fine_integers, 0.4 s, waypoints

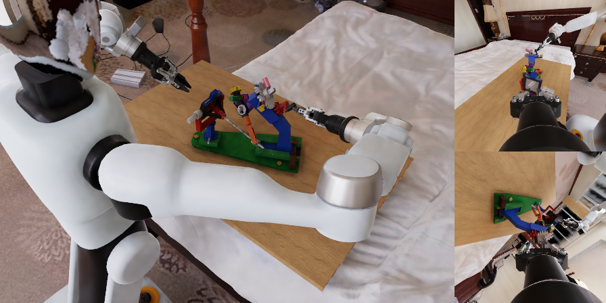R 566 -172 333, 15 95 -27, -71 30 64, 29. L 427 154 325, 42 -68 -61, -85 -52 0, 22. Camera -198 -616 1003, 52 49 -70, 69 -72 0
56616,-17245,33257,-7167,20030,14090,2915,42686,15436,32537,21710,-12112,10700,2210

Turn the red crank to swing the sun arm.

56458,-19210,33778,-7136,20057,14044,2938,42200,16411,33444,21740,-12108,10740,2194
